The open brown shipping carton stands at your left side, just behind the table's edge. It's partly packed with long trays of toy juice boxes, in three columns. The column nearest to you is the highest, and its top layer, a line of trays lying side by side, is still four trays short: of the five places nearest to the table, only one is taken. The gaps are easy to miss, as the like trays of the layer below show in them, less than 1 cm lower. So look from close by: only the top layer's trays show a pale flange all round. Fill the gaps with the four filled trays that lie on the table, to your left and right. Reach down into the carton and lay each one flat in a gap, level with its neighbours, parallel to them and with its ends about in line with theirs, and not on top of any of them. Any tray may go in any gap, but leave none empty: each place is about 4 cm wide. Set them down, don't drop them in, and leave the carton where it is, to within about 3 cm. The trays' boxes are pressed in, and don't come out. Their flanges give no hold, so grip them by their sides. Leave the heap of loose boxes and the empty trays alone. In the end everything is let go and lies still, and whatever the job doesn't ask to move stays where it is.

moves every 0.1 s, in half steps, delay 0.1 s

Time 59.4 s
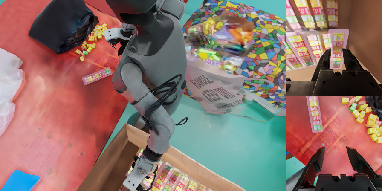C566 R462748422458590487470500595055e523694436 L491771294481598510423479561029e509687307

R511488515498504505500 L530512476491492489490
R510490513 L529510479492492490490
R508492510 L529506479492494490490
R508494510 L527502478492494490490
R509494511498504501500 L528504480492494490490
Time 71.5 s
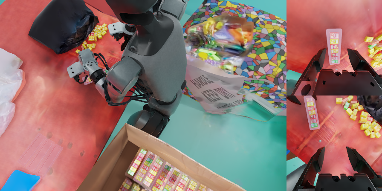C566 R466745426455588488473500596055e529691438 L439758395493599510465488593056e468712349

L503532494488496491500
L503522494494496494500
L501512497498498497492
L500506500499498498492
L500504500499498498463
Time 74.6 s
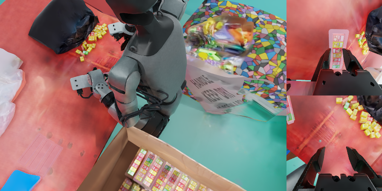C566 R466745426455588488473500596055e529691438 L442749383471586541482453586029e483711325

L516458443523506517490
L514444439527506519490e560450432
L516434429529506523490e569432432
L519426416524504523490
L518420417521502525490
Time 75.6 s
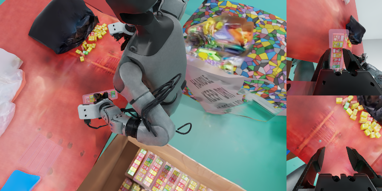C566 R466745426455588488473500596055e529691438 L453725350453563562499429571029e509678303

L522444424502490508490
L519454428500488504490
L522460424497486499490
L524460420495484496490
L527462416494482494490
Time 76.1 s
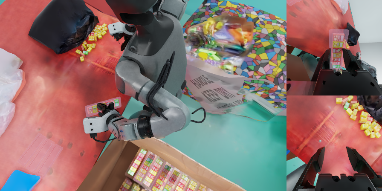C566 R466745426455588488473500596055e529691438 L458714335446560559497428570029e517661307

L518472437496486497490
L520478434494482494490
L527482425492480490490
L535484407489476485490
L525488429491482489490
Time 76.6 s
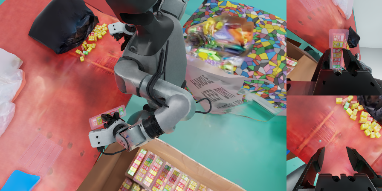C566 R466745426455588488473500596055e529691438 L464709323444563553486429569029e519652311

L526502428489480488490
L531512423487480484490
L539522410485476481490
L530514431487482484490e501506497
L531526437487480484490e503516496
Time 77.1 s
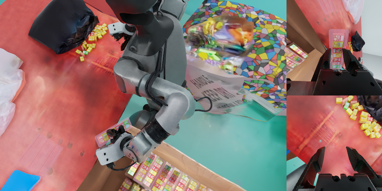C566 R466745426455588488473500596055e529691438 L469711310444571543471435570029e518651310

L533536436486480483490
L540550423483478477490
L533536440488482482490
L531542448488484482490
L531552453488482482490
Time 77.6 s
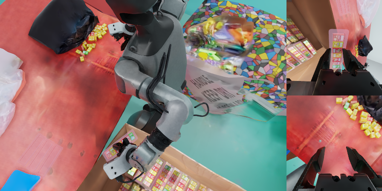C566 R466745426455588488473500596055e529691438 L474720301448579534457442569029e518656308

L534568451488482479490e500546491
L530546456489484484490e501534497
L531550462489486481490
L531556462487484480490
L532572466487484477490
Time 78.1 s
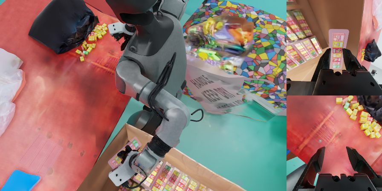C566 R466745426455588488473500596055e529691438 L477734297454585527446449567029e517665307

L530550467488486482490
L532550471489486481490
L530560472488486479490
L532574475487484477490
L531552474489488481490
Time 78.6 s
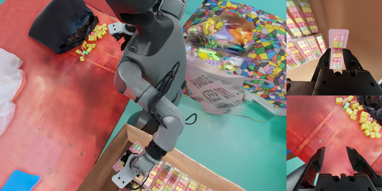C566 R466745426455588488473500596055e529691438 L480749296463590522436458564029e515675306

L533550477488488479490
L533560481487486477490
L532570484487484477490
L535552481489486481490
L535542481489488481490
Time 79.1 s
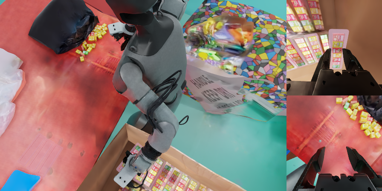C566 R466745426455588488473500596055e529691438 L481763297473595516427469561029e512685307

L531536482490490483490
L529536486491490484490
L530528483489492485490
L529522482490492487490
L527516483491492489490
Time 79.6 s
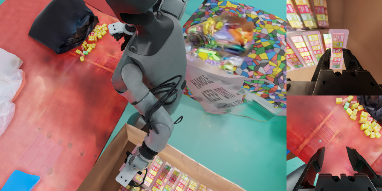C566 R466745426455588488473500596055e529691438 L483772299480597512423477559029e509690308

L526512481492494490490
L526510481492494490490
L524508482493494492490
L522508481493494492490
L524508482495494491490
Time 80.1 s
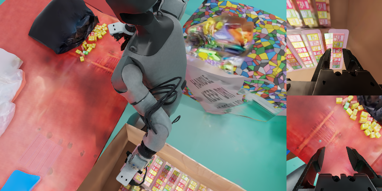C566 R466745426455588488473500596055e529691438 L484775299483598511421480558029e508693309

L524506482495494491490
L523502480493496492490
L521498479494496494490
L521496479495496496490
L519496480495496496490
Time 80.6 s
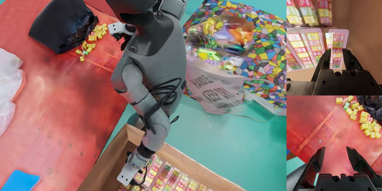C566 R466745426455588488473500596055e529691438 L484777299485598510420482557029e507694310

L517494481495496496490
L514496483495498496490
L509496488
L505498493
L502498495
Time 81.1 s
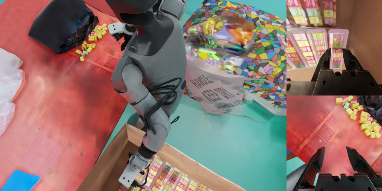C566 R466745426455588488473500596055e529691438 L487777297487599508419485557029e507693309

hold
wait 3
L502508499498498497490
L502514499497498495490
L502514499497498495490
L501512502497498495490
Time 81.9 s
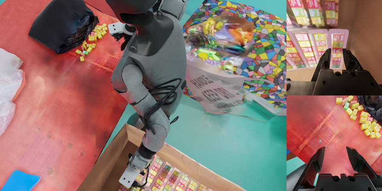C566 R466745426455588488473500596055e529691438 L487778297488599507418487556029e507694310

L503512501497498495490
L502514503497498495490
L504514503
L502512503
L503512505
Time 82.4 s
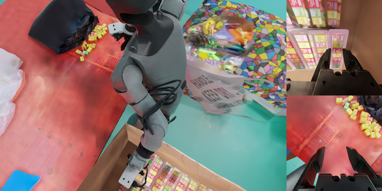C566 R466745426455588488473500596055e529691438 L487780296492600504417491555029e505696310

L500508504
L500506504
L500504504
L498502505
L498502505
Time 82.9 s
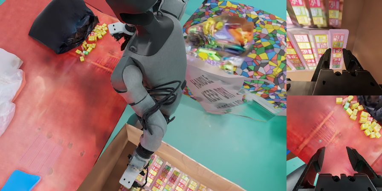C566 R466745426455588488473500596055e529691438 L487781296492600504417491555029e504696310

L499502507
L501502506
L499502503
hold
hold
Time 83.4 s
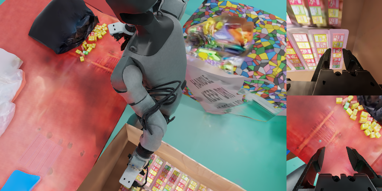C566 R466745426455588488473500596055e529691438 L487781297492600504417491555029e504696310

hold
hold
L500500500499500498514
L500500500499500498507
hold
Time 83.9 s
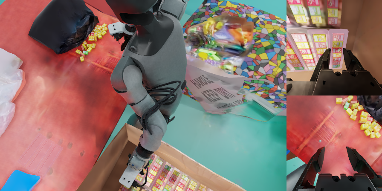C566 R466745426455588488473500596055e529691438 L487781297493600504417491555034e504697310

hold
hold
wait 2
L500486500
L502474499
L500442491503506501500
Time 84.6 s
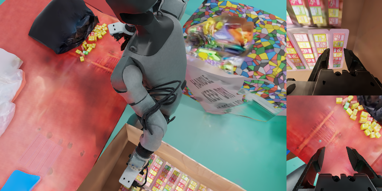C566 R466745426455588488473500596055e529691438 L488780296494600504417493556035e505695310

L497418486505514502500
L487392477504520500511
L476382474501524502511
L471378473497524502516
L471376473495524503511
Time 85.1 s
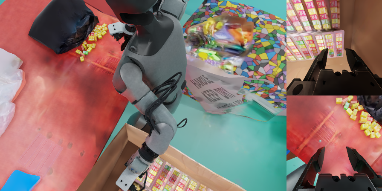C566 R466745426455588488473500596055e529691438 L489760291496600504424495565047e511682305

L469374474490524503506
L468374472489524504500e509434495
L469392478489520504500e507452501
L475406480489516504500
L488442486492508502500
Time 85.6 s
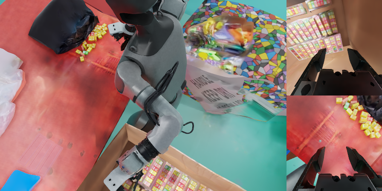C566 R466745426455588488473500596055e529691438 L485735285497600498437500577056e513667303

L489472492495504503500
L493492495
L495494496
L497494495
L497494495
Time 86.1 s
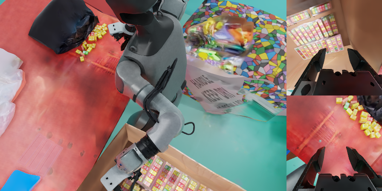C566 R466745426455588488473500596055e529691438 L484731284496600495439502579056e513664303

L498496497
L501498497
hold
hold
hold
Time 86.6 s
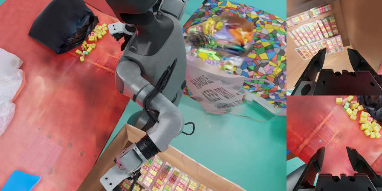C566 R466745426455588488473500596055e529691438 L483730283496600495439502579056e513664303

hold
hold
hold
hold
hold
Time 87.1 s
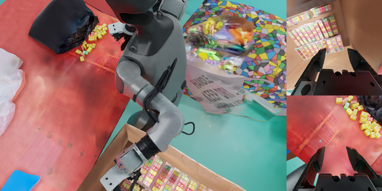C566 R466745426455588488473500596055e529691438 L483730283496600495439502579056e513664303

hold
hold
hold
hold
hold
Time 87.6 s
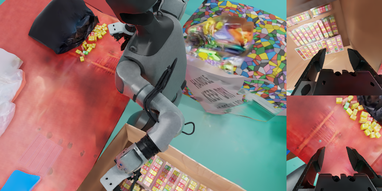C566 R466745426455588488473500596055e529691438 L483730283496600495439502579056e513664303

done
